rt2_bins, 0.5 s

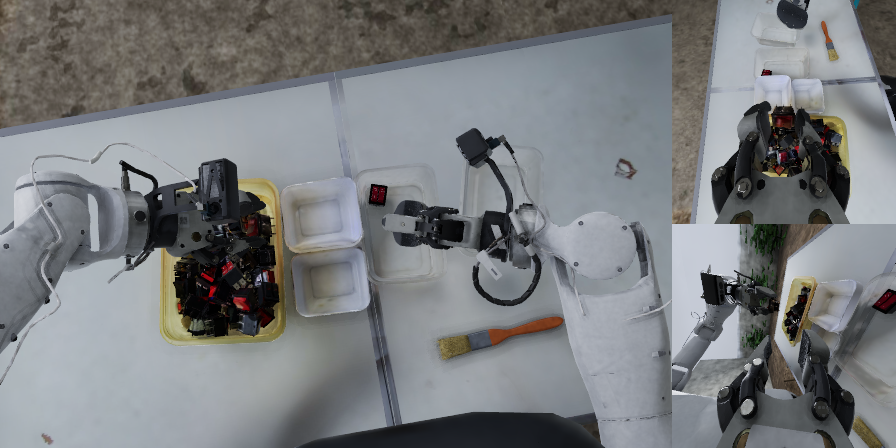R 395 -107 183, 35 90 -26, 19 -34 -92, 38. L 424 68 176, -4 -84 -55, -100 6 -3, 30. Camera 204 2 1078, 22 -4 -97, -18 -98 0

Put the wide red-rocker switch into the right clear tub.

0 130 151 128 181 149 150 176 123 96 137 64 133 133 222
